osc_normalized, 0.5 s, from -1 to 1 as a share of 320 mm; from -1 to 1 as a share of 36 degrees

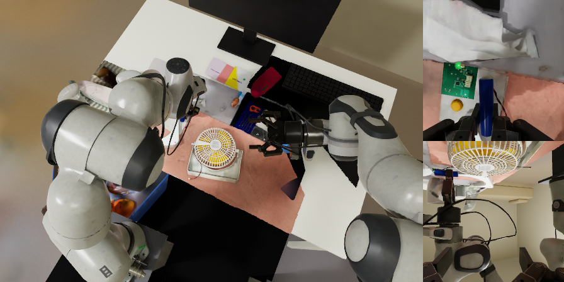R 475 35 216, -34 92 -17, -94 -35 1, 88. L 527 312 27, -2 2 -100, 9 -100 -2, 19. Camera 115 20 1102, 31 13 -94, 38 -92 0

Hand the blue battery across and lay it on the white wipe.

[-0.001, 0.000, 0.000, 0.000, 0.000, 0.000, -1.00, 0.002, 0.000, 0.000, 0.000, 0.000, 0.000, 0.23]
